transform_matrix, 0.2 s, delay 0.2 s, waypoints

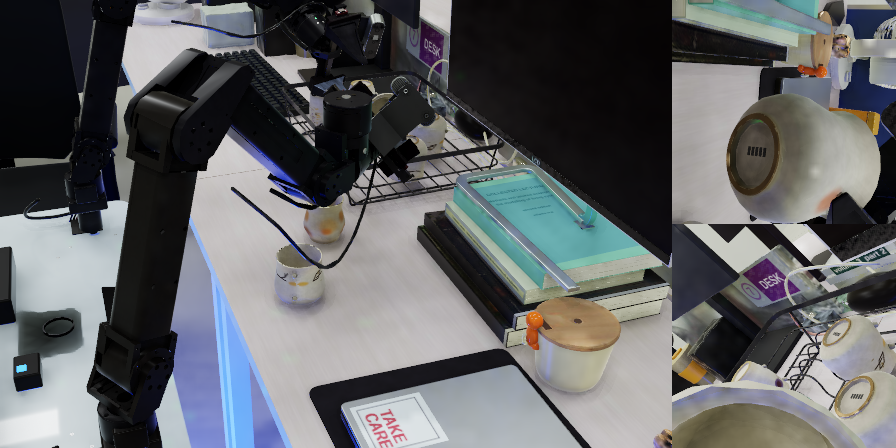R 439 27 204, 65 76 -1, 53 -46 -71, 64. L 429 135 225, 27 -87 -41, 6 -41 91, 87. Camera -10 -1026 674, 29 82 -50, 94 -33 0
right matrix: 0.547 0.525 0.652 0.439 -0.457 -0.464 0.758 0.027 0.701 -0.713 -0.014 0.204; gripper: 0.064
left matrix: 0.962 0.058 0.266 0.429 0.267 -0.406 -0.874 0.135 0.057 0.912 -0.406 0.225; gripper: 0.087

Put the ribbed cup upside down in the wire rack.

right matrix: 0.489 0.585 0.647 0.438 -0.672 -0.220 0.707 0.034 0.556 -0.781 0.286 0.221; gripper: 0.046
left matrix: 0.934 0.279 0.224 0.423 0.275 -0.157 -0.949 0.129 -0.229 0.947 -0.224 0.234; gripper: 0.088
